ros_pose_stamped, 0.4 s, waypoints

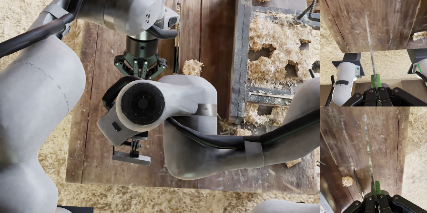R 310 63 304, 22 10 -97, 1 99 10, 4. L 383 65 295, -48 7 -87, 2 -100 -9, 4. Camera 66 -9 1215, 28 2 -96, 6 -100 0
right_pose: {position: {x: 0.3100, y: 0.0631, z: 0.3044}, orientation: {x: 0.009, y: 0.992, z: 0.051, w: 0.111}}
right_gripper: {position: 0.0039}
left_pose: {position: {x: 0.3831, y: 0.0654, z: 0.2949}, orientation: {x: -0.968, y: -0.021, z: 0.249, w: 0.040}}
left_gripper: {position: 0.0039}

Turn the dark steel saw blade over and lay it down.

right_pose: {position: {x: 0.3032, y: 0.0536, z: 0.3061}, orientation: {x: 0.007, y: 0.993, z: 0.107, w: 0.042}}
right_gripper: {position: 0.0001}
left_pose: {position: {x: 0.3749, y: 0.0593, z: 0.2857}, orientation: {x: -0.943, y: -0.041, z: 0.316, w: 0.093}}
left_gripper: {position: 0.0000}
